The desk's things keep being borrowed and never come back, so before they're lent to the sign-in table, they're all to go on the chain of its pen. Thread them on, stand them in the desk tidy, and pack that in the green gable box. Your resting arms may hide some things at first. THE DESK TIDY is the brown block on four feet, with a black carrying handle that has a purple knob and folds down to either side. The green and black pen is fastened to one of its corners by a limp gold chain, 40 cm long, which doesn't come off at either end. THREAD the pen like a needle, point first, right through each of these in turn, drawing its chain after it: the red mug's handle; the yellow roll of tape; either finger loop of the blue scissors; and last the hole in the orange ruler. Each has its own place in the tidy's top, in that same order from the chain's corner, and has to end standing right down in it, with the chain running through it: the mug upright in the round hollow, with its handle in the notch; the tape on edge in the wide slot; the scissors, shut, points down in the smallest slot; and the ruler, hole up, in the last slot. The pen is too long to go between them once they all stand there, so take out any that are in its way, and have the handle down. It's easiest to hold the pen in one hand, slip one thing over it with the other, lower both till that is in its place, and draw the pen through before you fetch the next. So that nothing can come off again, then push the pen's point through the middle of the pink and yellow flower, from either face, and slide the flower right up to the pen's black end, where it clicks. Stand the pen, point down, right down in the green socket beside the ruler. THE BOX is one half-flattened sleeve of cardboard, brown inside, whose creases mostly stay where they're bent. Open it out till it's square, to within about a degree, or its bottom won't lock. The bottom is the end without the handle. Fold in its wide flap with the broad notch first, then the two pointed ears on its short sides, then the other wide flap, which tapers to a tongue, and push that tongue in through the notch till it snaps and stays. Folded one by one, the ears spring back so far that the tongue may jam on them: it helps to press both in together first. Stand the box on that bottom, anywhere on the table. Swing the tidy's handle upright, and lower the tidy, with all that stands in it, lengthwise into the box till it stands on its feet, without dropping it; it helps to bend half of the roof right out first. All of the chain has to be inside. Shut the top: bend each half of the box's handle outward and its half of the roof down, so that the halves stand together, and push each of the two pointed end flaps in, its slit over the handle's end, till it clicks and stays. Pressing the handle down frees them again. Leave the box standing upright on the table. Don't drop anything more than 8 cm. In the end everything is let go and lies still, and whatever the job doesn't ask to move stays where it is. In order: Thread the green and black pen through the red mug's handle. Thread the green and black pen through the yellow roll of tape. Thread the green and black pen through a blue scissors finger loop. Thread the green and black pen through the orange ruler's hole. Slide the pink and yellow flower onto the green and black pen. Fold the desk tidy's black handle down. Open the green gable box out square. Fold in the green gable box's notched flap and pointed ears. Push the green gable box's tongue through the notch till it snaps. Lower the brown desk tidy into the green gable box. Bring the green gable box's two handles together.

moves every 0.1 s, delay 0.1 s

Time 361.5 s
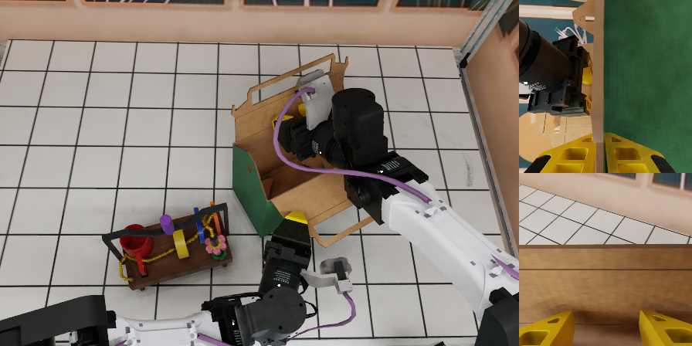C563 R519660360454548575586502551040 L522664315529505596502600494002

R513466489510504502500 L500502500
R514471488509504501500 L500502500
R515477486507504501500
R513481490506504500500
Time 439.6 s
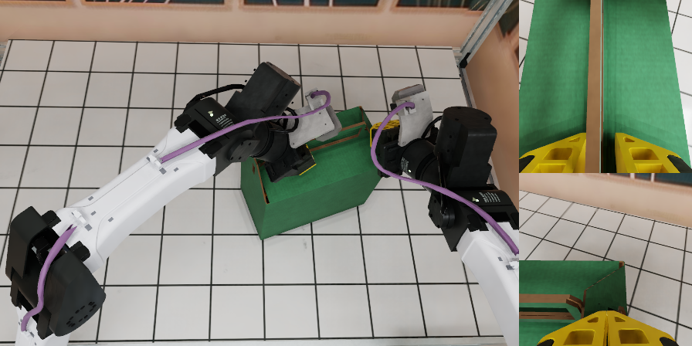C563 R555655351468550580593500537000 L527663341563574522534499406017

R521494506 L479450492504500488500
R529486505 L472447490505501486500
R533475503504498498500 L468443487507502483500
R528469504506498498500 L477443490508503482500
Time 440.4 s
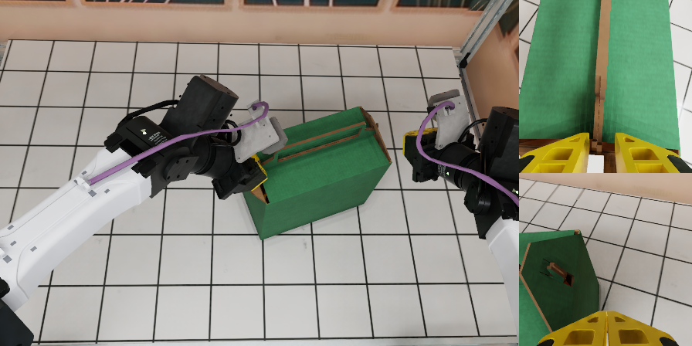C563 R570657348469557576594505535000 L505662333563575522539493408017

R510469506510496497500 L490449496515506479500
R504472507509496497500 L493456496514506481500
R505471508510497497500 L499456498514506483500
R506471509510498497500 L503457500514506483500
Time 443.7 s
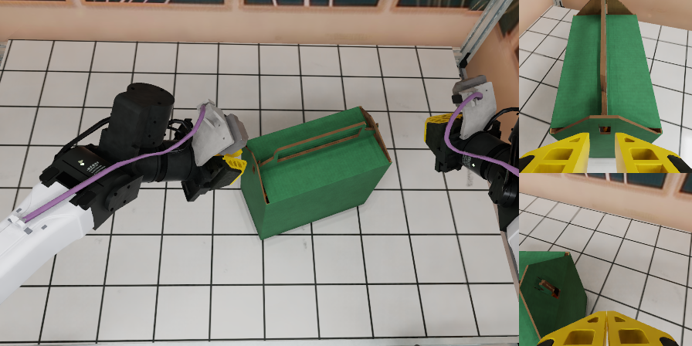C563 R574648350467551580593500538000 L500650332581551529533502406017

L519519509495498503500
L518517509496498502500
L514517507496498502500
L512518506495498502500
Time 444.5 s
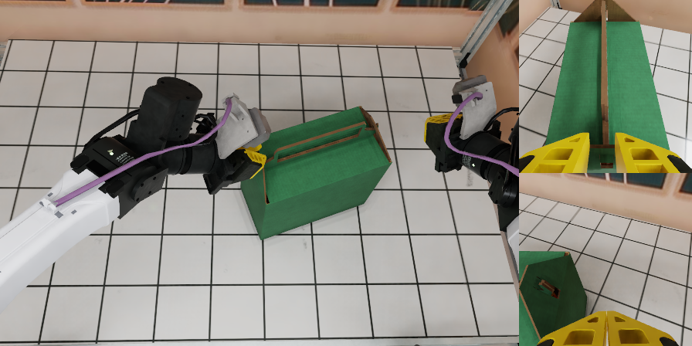C563 R574648350468551580593500538000 L507651335581552529533501406017

L511523505495498503500
L509523504495498503500
L506522503495498503500
L505522503495498503500
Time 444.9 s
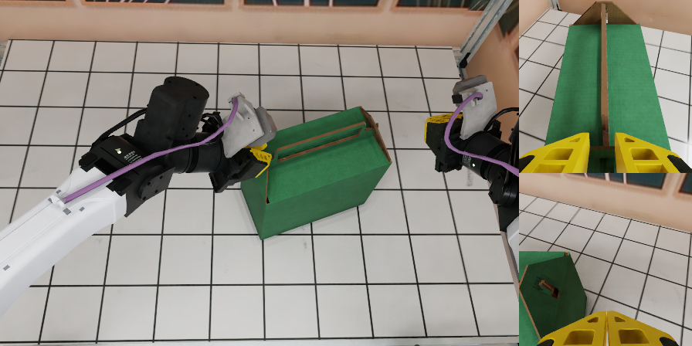C563 R574648349468551580593500538000 L509652336581551529533502405017

L505522503495498503500
L505522502495498503500
L503521502495498504500
L500516500496498503500
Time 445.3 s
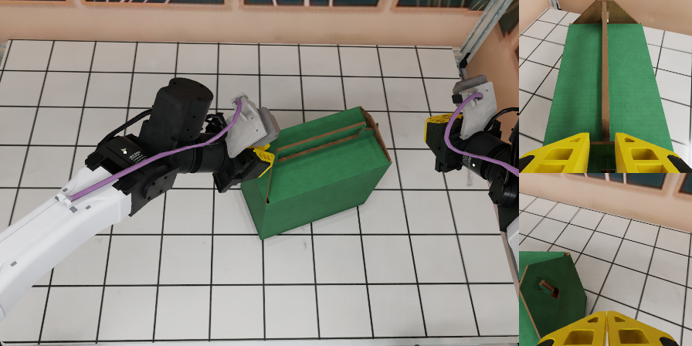C563 R574648349468551580593500538000 L510654337581552529533501406017

L499509499497499502500
L499507498498499502500
L499507498
L499507498
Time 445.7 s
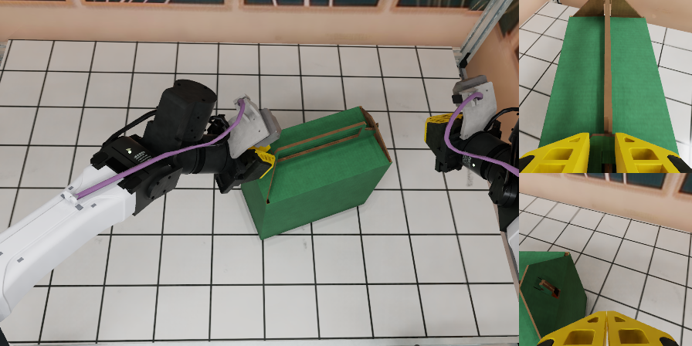C563 R574648349468551580593500538000 L511655337580553529534499406017

L499507498
L499507498
L499506498
L499506498
L499506498
L499506498
L499506498
R505494490499500500540 L490504494498500502533
R511487481499500500540 L482501490498500502533
R515481472500499500535 L474497485498501501518
R514475469501497500511 L468489482
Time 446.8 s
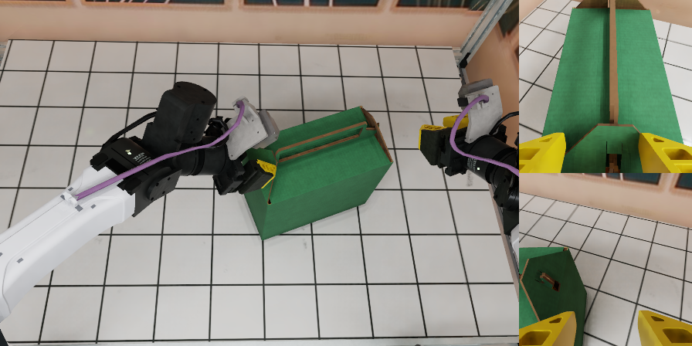C563 R577648346470552580594501535041 L509658336578556529536498407049

R510472471502495499506 L463472482502502498500
R506473475502494499500 L462459484505503496500
R502477478501494499500 L466455484506504494500
R498484485501494500500 L472461483505505494500
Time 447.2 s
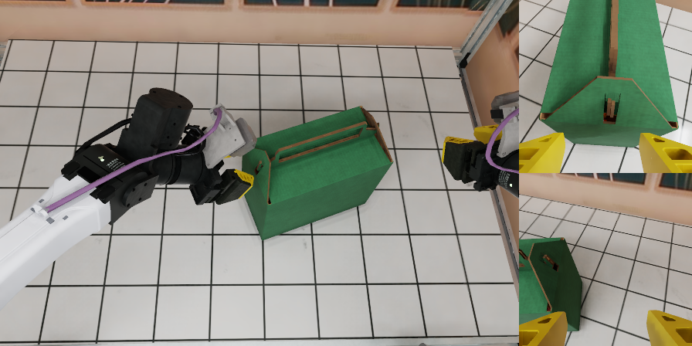C563 R583642339472552581594501533049 L500658333575560529539496408050

R495489491501494500500 L477470483504506495500
R494491496502494500500 L481475485503506496500
R496490498502495499500 L483476486503506496500
R497490499503495499500 L486475487504505496500
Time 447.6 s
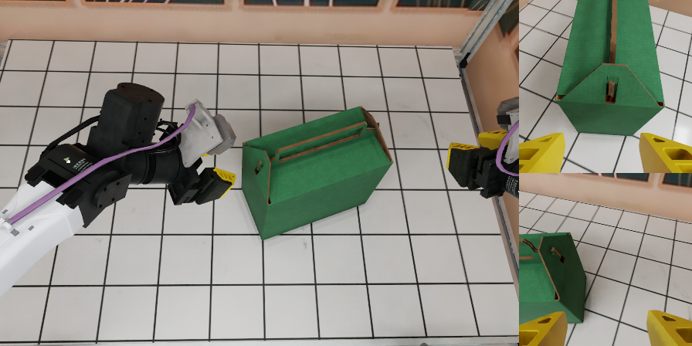C563 R583641335470553579594502535049 L493652331575559529539496408050

R497489499503496499500 L487472488505505495500
R498491500503497499500 L489470489506505494500
R498495500 L489469490506505494500
L489469490506505494500
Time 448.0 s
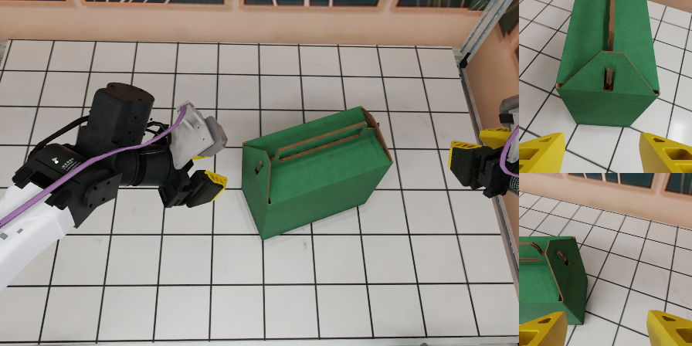C563 R582638335468551580593500537049 L490652329575560528538495408050

L491470491506505494500
L493470492507505494500
L496470493508505493500
L497469493508504493500
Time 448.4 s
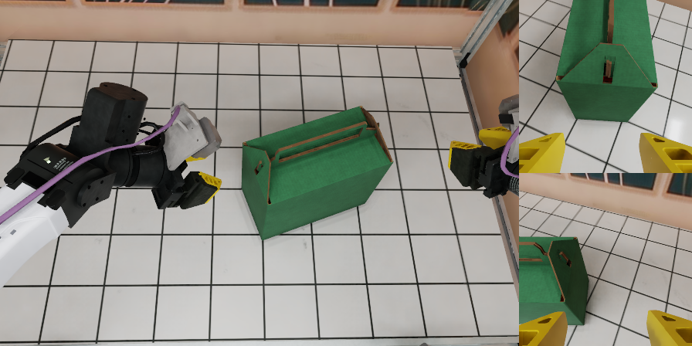C563 R582638335467551579592500538049 L488652328575561527538494408050

L497469494508504493500
L497470494508504493500
L498475495507504494500
L500483497505503496500
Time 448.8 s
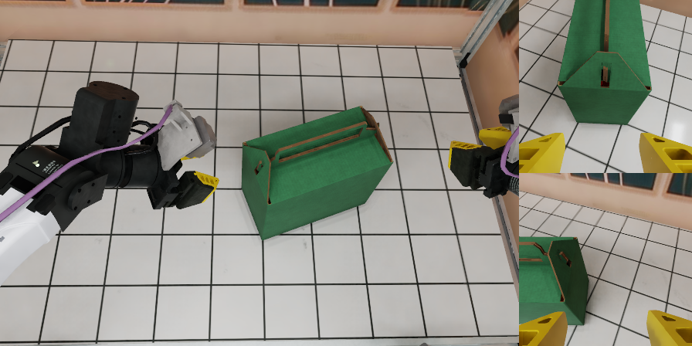C563 R582638335467551579592500538049 L487647327577558528537496407050

L502491500502502498500
L502496502
L501497503
L500500503
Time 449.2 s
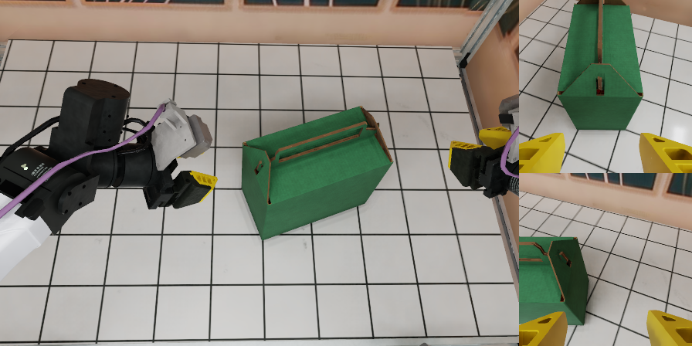C563 R582638335467551579592500538049 L487644326579554527534498406050

L500502503
L500502503
L500502502
L500503502
L500503502
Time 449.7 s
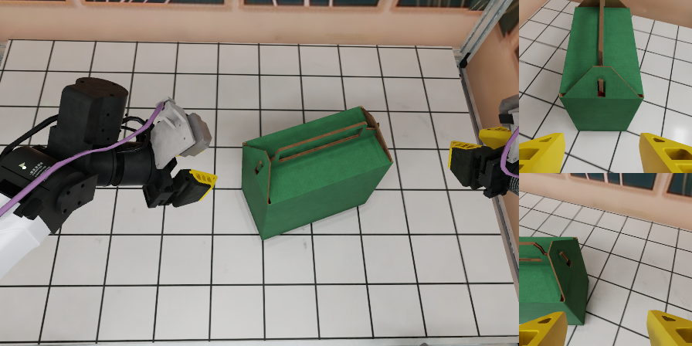C563 R582638335467551579592500538049 L487643326579554528534498406050

L500503502
L500503502
L500503501
hold
hold
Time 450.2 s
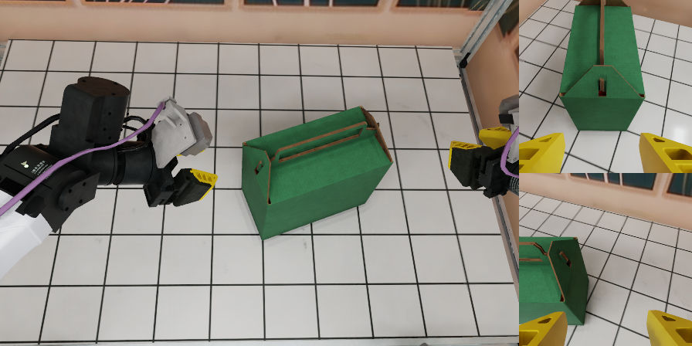C563 R582638335467551579592500538049 L487644327579554528534498406050

hold
hold
hold
hold
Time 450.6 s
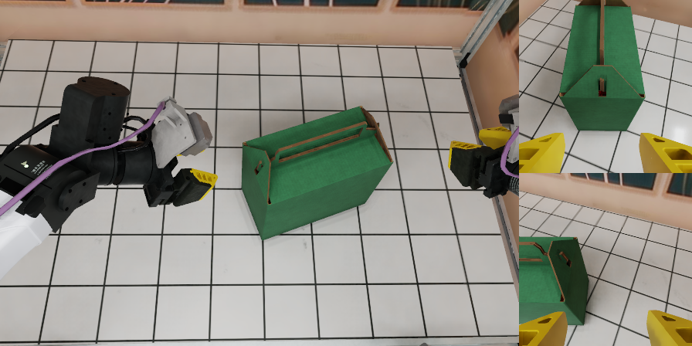C563 R582638335467551579592500538049 L487644327579554528534498406050

hold
hold
hold
hold
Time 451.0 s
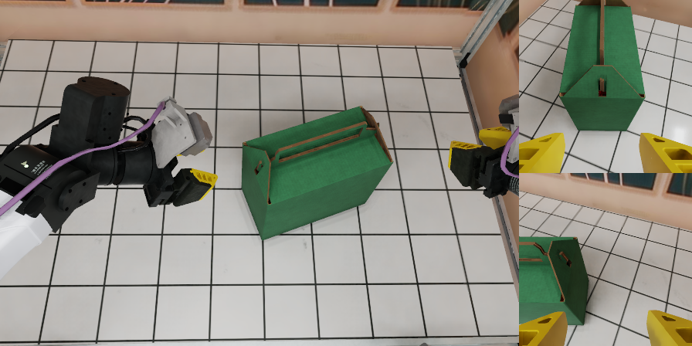C563 R582638335467551579592500538049 L487644327579554528534498406050

hold
hold
hold
hold
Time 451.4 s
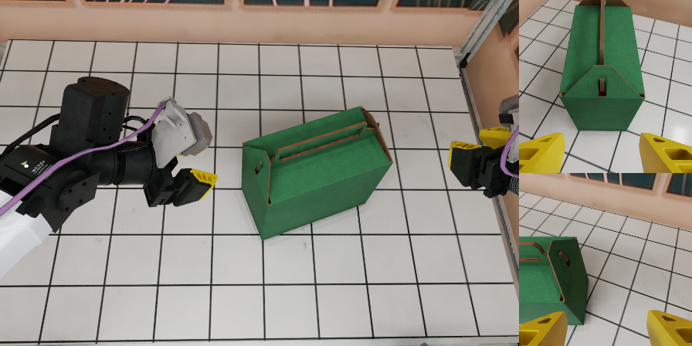C563 R582638335467551580592500538049 L487644327579554528534498406050

done
